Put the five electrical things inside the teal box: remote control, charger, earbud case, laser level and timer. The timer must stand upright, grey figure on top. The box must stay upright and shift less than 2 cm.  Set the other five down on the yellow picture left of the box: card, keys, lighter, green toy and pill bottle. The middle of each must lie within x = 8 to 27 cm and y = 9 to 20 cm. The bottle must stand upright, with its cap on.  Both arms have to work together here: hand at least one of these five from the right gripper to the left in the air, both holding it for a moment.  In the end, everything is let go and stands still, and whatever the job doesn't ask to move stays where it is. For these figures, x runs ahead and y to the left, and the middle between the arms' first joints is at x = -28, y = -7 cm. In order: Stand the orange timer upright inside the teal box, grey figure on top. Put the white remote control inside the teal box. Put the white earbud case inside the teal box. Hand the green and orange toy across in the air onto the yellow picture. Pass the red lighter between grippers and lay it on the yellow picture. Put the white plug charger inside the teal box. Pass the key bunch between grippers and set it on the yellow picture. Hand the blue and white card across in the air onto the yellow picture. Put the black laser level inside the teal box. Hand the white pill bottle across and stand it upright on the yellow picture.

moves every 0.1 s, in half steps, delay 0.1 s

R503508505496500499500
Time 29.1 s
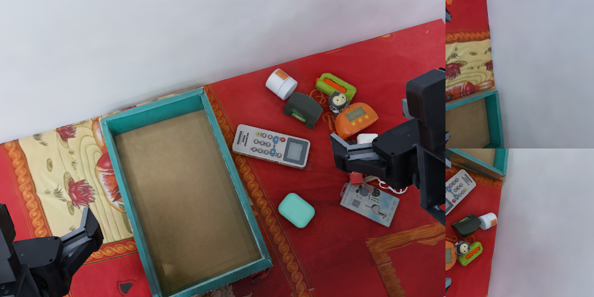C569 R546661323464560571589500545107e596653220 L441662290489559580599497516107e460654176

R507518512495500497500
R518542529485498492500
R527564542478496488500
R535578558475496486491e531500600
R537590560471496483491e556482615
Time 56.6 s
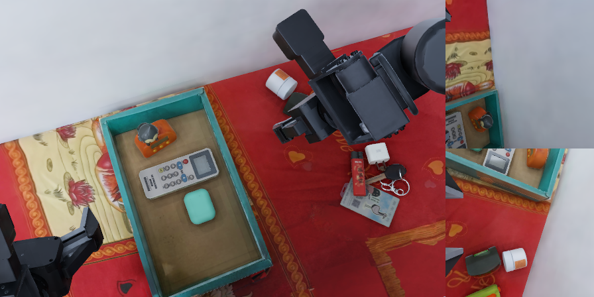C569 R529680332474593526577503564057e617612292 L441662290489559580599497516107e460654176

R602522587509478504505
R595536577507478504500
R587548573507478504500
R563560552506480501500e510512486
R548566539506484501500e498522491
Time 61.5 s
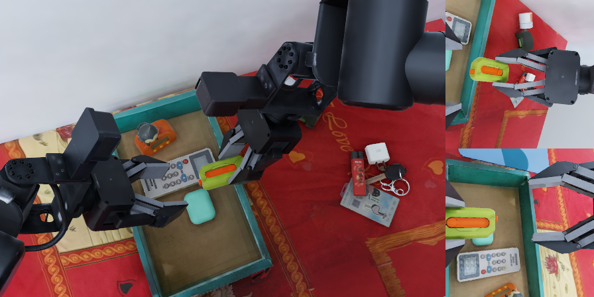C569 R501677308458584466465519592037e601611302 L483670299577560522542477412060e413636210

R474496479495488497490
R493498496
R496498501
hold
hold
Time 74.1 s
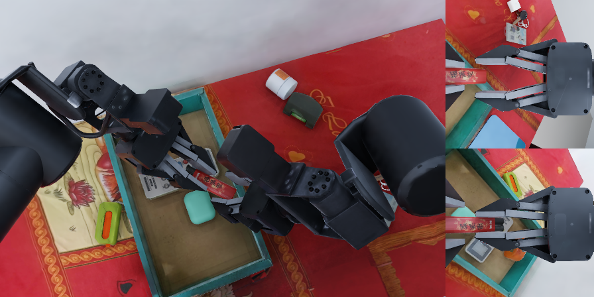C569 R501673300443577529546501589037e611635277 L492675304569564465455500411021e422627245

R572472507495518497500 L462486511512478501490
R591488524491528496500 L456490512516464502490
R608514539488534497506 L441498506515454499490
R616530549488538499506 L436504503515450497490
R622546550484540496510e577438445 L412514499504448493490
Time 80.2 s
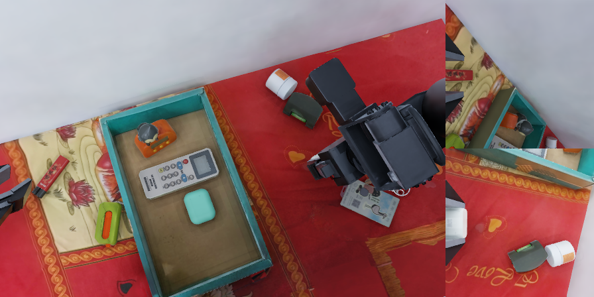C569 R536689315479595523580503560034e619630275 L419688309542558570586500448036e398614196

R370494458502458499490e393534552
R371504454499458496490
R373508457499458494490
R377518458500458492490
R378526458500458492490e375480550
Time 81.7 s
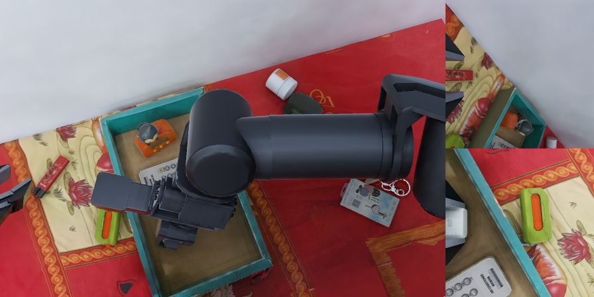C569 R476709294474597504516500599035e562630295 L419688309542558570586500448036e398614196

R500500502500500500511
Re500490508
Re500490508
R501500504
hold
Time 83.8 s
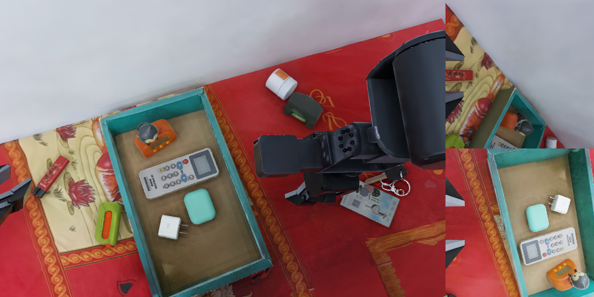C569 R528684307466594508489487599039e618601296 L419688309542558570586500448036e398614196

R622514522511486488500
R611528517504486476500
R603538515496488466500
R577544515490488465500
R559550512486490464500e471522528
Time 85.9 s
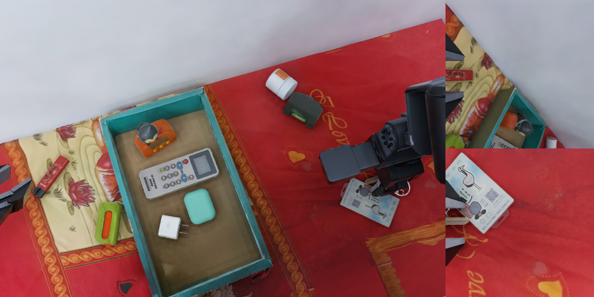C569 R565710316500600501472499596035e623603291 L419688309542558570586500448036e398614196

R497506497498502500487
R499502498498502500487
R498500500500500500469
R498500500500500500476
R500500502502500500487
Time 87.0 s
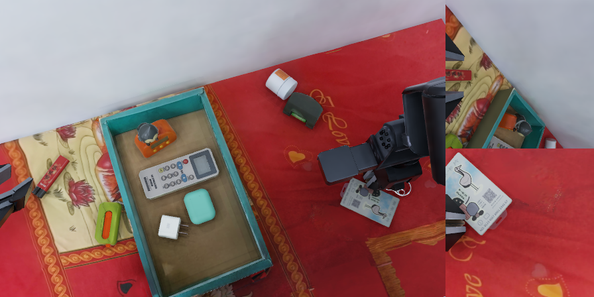C569 R565710315500600500473500596009e624603291 L420688309540557571587501450036e398614195

R487446501508518516492 L593480483507480506500
R476440505510528525492 L623472476509480504512
R464440504511536531492 L628472472509478506512
R455444508506540532492 L635470469509478506518
R445448507500540533492 L638468474511476507512
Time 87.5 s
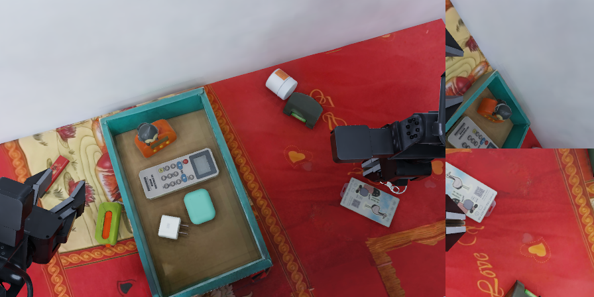C569 R559697316482598509498491600009e631599285 L443681305518554582595513471048e400615191

R434452511493544527492 L641470479511476505517e559604504
R429456512488546524492 L642470483511476505512e584626512
R420460516487546519492 L635474494512478503514
R418464515484546517492 L635476504512482501509
R412468514480546516492e456546526 L611486519510484502507
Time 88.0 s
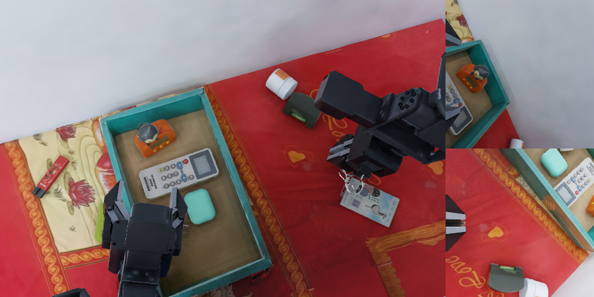C569 R540685318465593511544506590009e627602287 L478674302492544589597523497073e419640196

R412470516480548514492e455550524 L592494529508484502500
R409476511481548512492 L555500526505486503500
R409480511481548510492 L536502519501488502500
R407482510482550508492 L514502512501494504500e537516507
R407484508482550506492 L509498506e517508498
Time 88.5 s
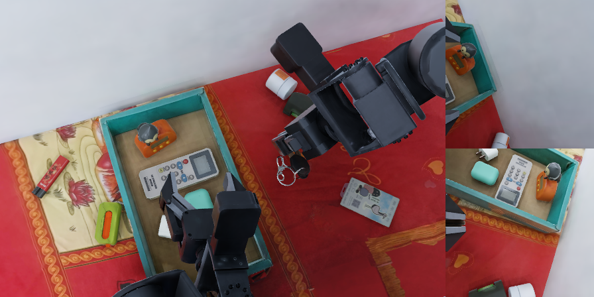C569 R519679321462592512575523563009e616612293 L490674307481540590596526509075e437653203

R408486504483548502492
R410490505482548498492
R417492504484544496492
R423494504489540495492e416544506
R446496501493530496492e437528503
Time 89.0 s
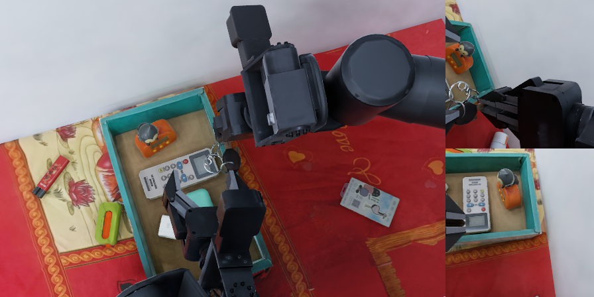C569 R497677324472595516595526517009e598622297 L491674307481540590596526509075e439654203

R464496497494518499492
R487500501499508498492
R492498498
hold
hold
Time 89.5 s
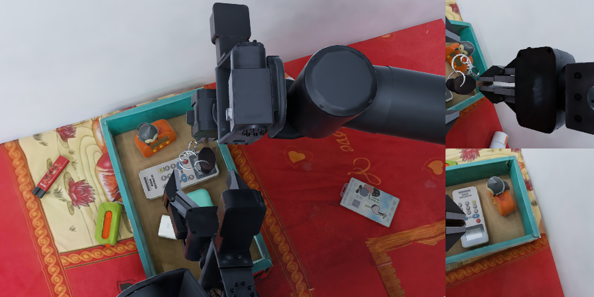C569 R492676324474595516596525509009e591626297 L491674307481540590596526509075e439654203

hold
L499502506
L495504513
L491508527
L487510536
L489512536
L490512535
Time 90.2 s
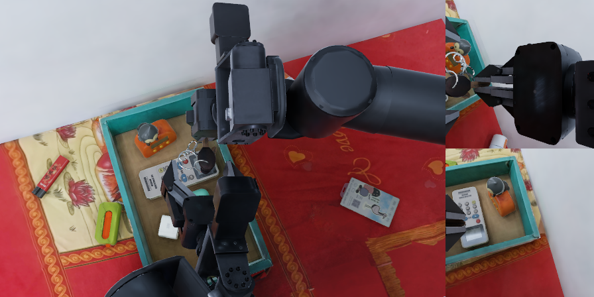C569 R492676324474595516596525509009e591626297 L490676312481540590596526508075e439654205

L494506525
L494502517
L498500508500498498465
L499500504500498498465
L500500502500500500474
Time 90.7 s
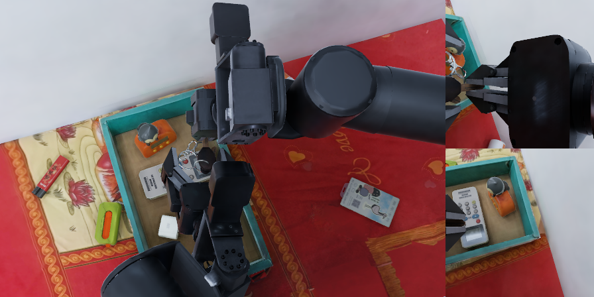C569 R492676324474595516596525509009e591626297 L489678316481540590596526509062e440654208

L498500501500500500483
L498500501500500500483
L498500501500500500483
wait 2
R500500500500500500509
hold
R500498500500500500514
R500498498500500500512e505480514
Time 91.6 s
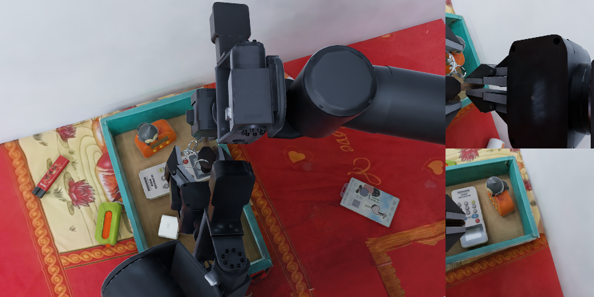C569 R492676324474595516596525509010e591625298 L489677317481541589596525509057e440654208

R505484497500500500513e510472517 L499498498500500500485
R513472499500500498506 L499496494500500500486
R522454495503494505500 L496492483500502500486
R529440491504490509500 L494490474498506500490
R556446491508480516500 L464494471495518497490
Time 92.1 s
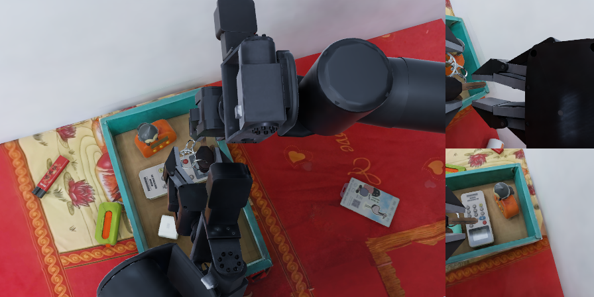C569 R495669321471595515595527512024e596620299 L488676315482540590596525508055e436652206

R574458485512470526500e619446469 L435496470491528494490
R607494483515466516514e631442452 L395502476490536498490
R621518478517462508514 L381508483489544495490
R621540476517462498522 L365522490486544497490
R624552481519464490515 L365530496487544495490e426392466
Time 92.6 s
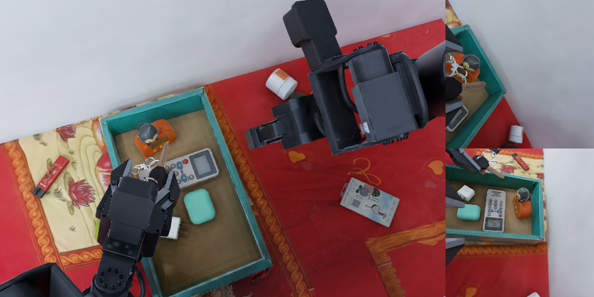C569 R516665316452587514582538544038e622608290 L469678309516549586595517473055e411634197

R617562477518464486521 L372548502487544495490e461436484
R616570479517466480515 L377564505486544497490
R607576475514464475521 L403582511487542495490
R600578477513464470514 L423588518487540495490
R581574481505468464514 L463586518489532495490
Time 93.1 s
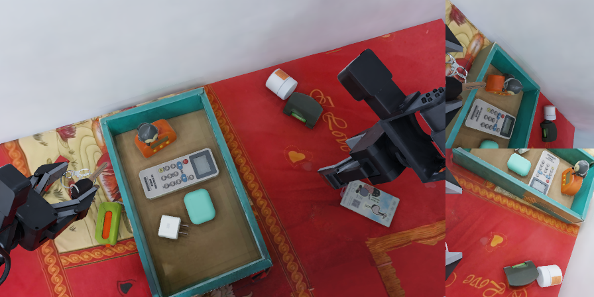C569 R544681312462591514565516574069e634599280 L442693309553556564574506433055e403623197

R568572482496472458508 L482574522493524496490
R543562494492474459505 L504554517497514497490
R532556497488478458500 L507542514499506498490
R516540502489484470500e441546539 L509524506
R508528502492490482500e459530525 L507516504
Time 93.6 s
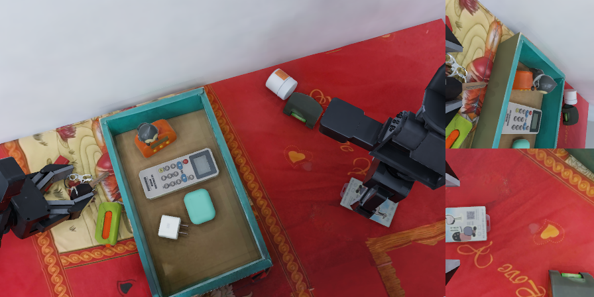C569 R558698308496600501546501589080e625607287 L439708312564557551563500422055e411634210

R505514503498498491500 L507508504
R502506500 L506504501
R503502503 L506502499
R503502503 L506500499
R503502503 L504500499
R503502503 L504502499
R505502503 L504502499
R504500501 L504502499
R504500501 L504502499
L504502499
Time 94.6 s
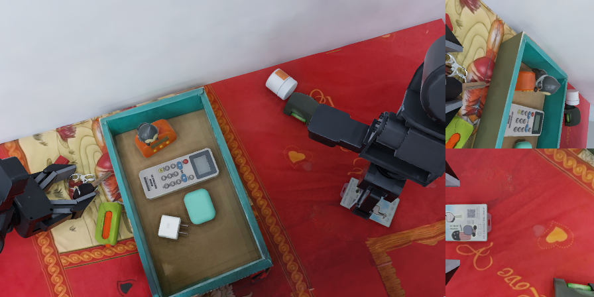C569 R558700308500600500545500589080e621611290 L439709313564557552563500422055e412635211

L504500499
L506500499
L504502499
L504502499
L504502499
hold
R500508500 L502502499500500500514
R498514500 L502500499500500500514
R499530496 L502500499500500500511
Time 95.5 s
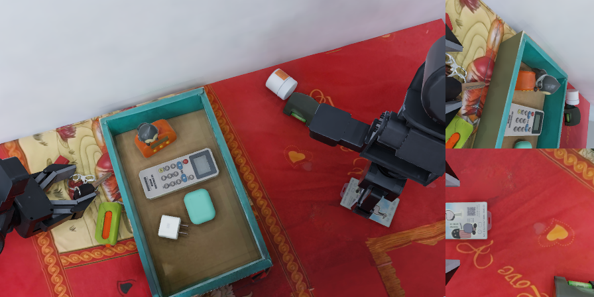C569 R559701309500600501545499589080e621611290 L439709313564557551563500422065e412634211

R499542496
R500546492 L499496498
R499546494e488508505 L497488495
R499538494e488504507 L488466491
R502526499 L482448487
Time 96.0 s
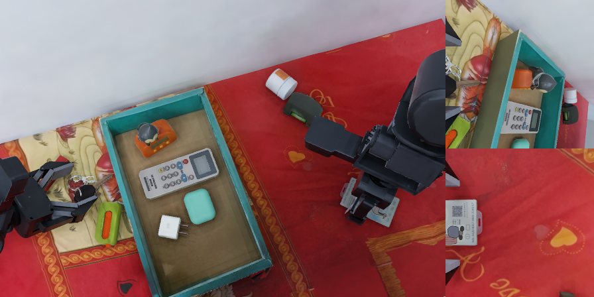C569 R559711308500600501546500589080e619614289 L440706312564557551562500422068e410633210

R500516502 L477430484
R498510500 L478420480
R499506498498500500494 L481438483
R499504498498498500494 L486458488
R500502500500498500488 L496484493
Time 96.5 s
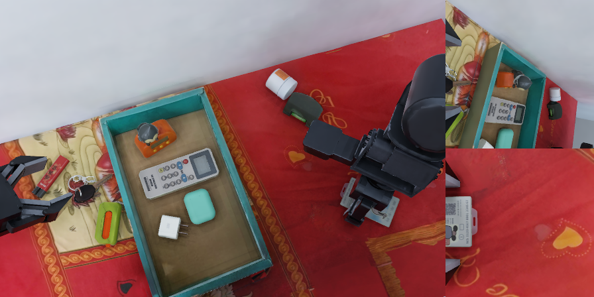C569 R559714308500600500545500589077e618614290 L435690309564557552563500422068e403623203

R500500500500500500488 L497496497
R498498500500500500488
R499500498500500500488
R499500496500500500488
R501498496500500500488
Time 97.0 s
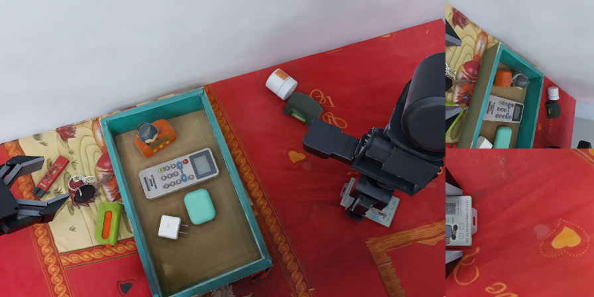C569 R558713309500600501545500589061e618614290 L434689309564557552562500422068e402622202

R501496496498500500488
R503496497498500500488e499490506
R502496499500500500488e500488508
R501494502500500498494
R498494500500500500494
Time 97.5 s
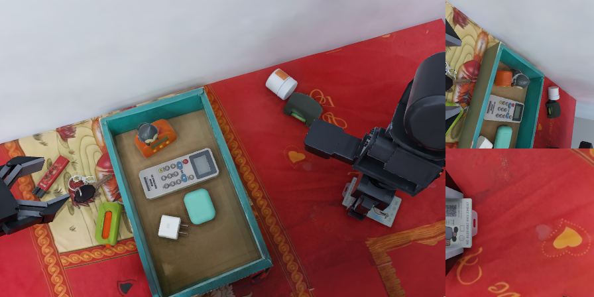C569 R559712308500600500545500589055e619612291 L434689308564557551563500422068e402622202

R498496500500500500494
R498498500500500500504
hold
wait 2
R498490500 L513496499501496502500
R498482500 L524492495505492505500
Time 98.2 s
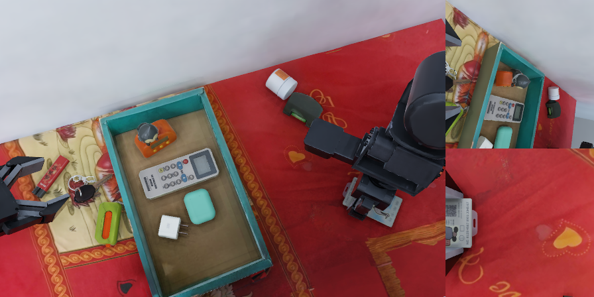C569 R559712308500600500545500589055e619611291 L434689308563557552563501423068e402621201

R493462504503506511500 L561482486512482509500
R488446505507514520500 L585476480516472512500
R478438507509524529500 L618470465519470515500
R466440504507530537500 L625466460520468517500
R451442509502536535500 L636464459522468518508
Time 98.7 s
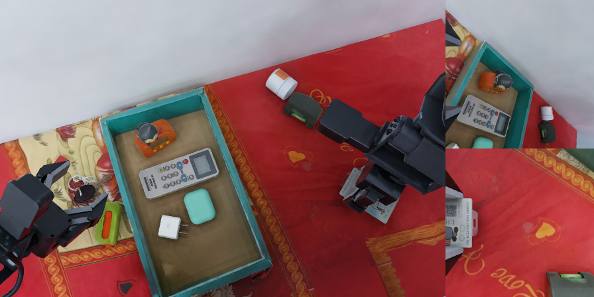C569 R554700309484599506556504583055e627606286 L450683306539555574580520443068e402619193

R436444509496538532500 L636464465523466516508
R414448516491542527500 L638466476523466514508
R407452517485546521500 L633468487523468514500e621640511
R392456519484546517500 L614478503518472511500e629624519
R390462522485548513500 L598488512513476505500
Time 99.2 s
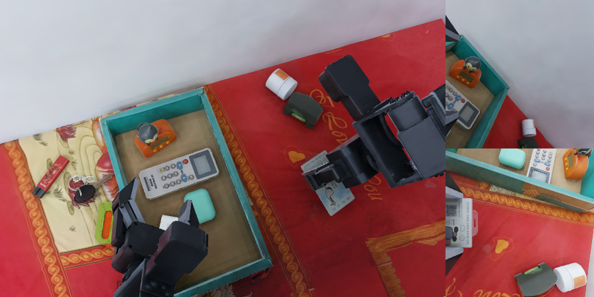C569 R532685313463592510582527550055e626608285 L482675301500540592587546480077e419641193

R382466521485548513500e439568522 L560494517511484507500
R384472519487548511500e430576516 L540498514506492501500
R385478515490550516500 L514498510
R390482512493548519500 L507496506
R407488508494538517500 L501496504
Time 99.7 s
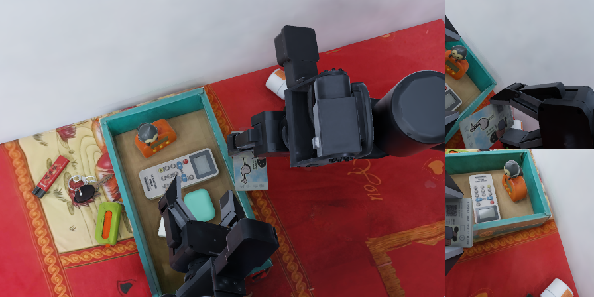C569 R504678319459589520591541507055e611622290 L490675303491536593587549490077e434652197

R419492505496532517500 L501496502
R449498508497524512500 L501498502
R467502500496512507500 L501496502
R489502503500506502500 L501496502
R498502501e494512490 L501496502
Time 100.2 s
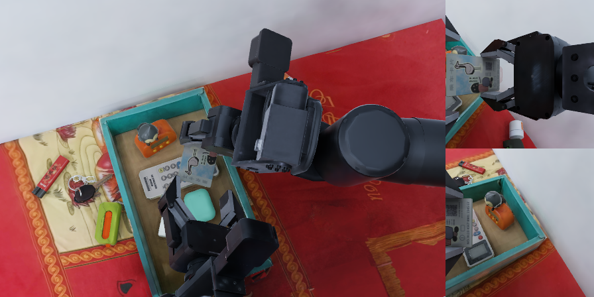C569 R491677320454585525587549491055e601631289 L490675303491536593587549490077e434652197

Re498510491 L501496502
L501496502
L501498502
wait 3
L498500508
L497504514
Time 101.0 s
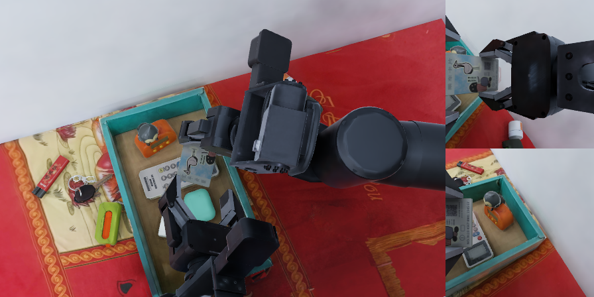C569 R491677320454585525587549490055e600632288 L490675304491535593587549490077e435652198

L494510523
L492512531
L491512535
L494510532
L497508522
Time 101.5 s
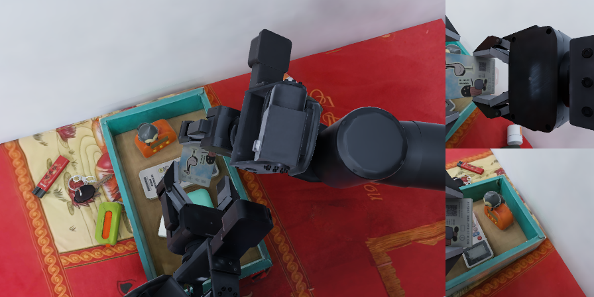C569 R491677320454585525587549490055e600633288 L489677311491535593587549490077e435652201

L499506514
L501502506500500500471
L501500504500500500471
L500500502500500500479
L500502502500500500493
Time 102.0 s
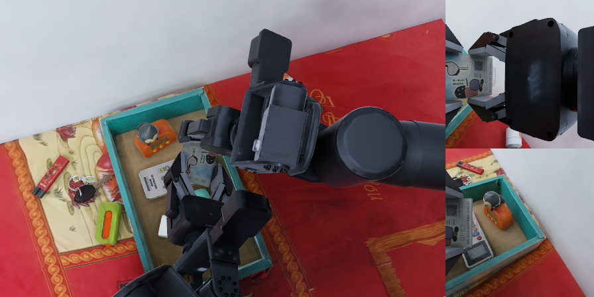C569 R491677320454585525587549490055e600633288 L489678312491535593587549490056e436653203

L500502500500500500494
L498502500500500500494
L498500500500500502504
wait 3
R500500500
L499500498
R500498500500500500514 L497496487
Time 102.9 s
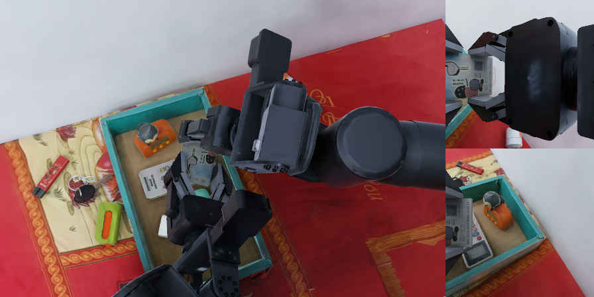C569 R491677320454585525587549490055e600632288 L489678312491535593586549490056e435652202

R500498500500500500509 L495494476500502498500
R504492499500500500514 L475496461496504493500
R509484496500500500508 L457500450492504490500
R522464495502498500506 L424506449489504485500
R532448494502496499500 L407516444486506480500
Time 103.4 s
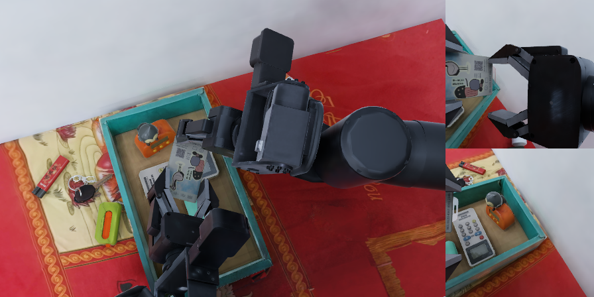C569 R492675319455586525587549491071e602631288 L483677305495538592589544486056e427646195

R552450506506482491500 L387522448488506483500
R565458520511468488500 L387528448486506482500
R582486551516460483500 L384540451484506482500
R589510565517454481500 L385546456484508482500e442394467
R592534578515454479500 L386554460483506484500e460414480
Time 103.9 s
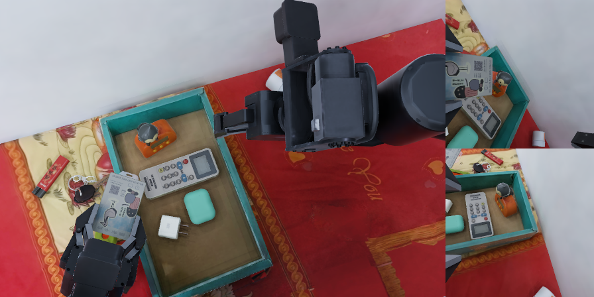C569 R507668322457588519590540518071e613619291 L457683292510549587594523476056e406623181

R588546577516452477500 L388560462486506482500
R582556576516454475500 L404568470486506482500
R579560573514454475500e474490522 L415576479485504486500
R567566564512454476500e466500523 L444568495489504487500
R557568561512454478500 L464558506494502490500
